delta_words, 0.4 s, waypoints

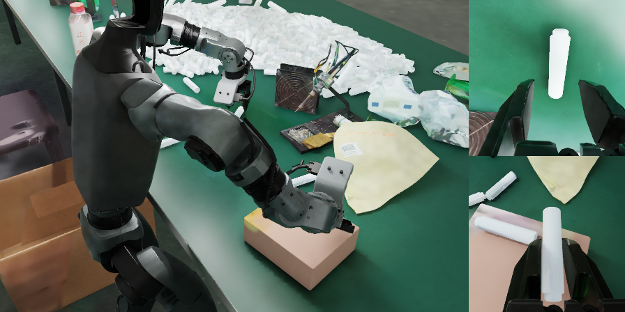R 175 585 594, 33 63 70, 89 3 -45, 17. L 7 650 1055, 6 99 15, -93 0 36, 40. Camera 693, 0 61 79, 100 0 0

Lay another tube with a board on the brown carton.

R right 9 down 28 near 21 tipnear 2 cw 4 close 13 L right 0 tipaway 0 open 1
